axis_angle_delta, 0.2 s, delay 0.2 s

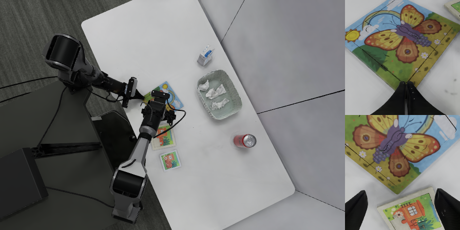R 273 0 71, 5 3 -100, 82 -57 2, 78. L 226 119 17, 55 -47 -69, -65 -76 0, 0. Camera 275 -124 1032, 5 10 -99, 91 -40 1

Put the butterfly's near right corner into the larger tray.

right position: -0.1 -11.9 3.8; rotation: -0.04 0.07 -1.00 16.4; gripper: 10.0
left position: 1.4 0.2 8.1; rotation: -0.62 -0.77 0.16 11.5; gripper: 4.0
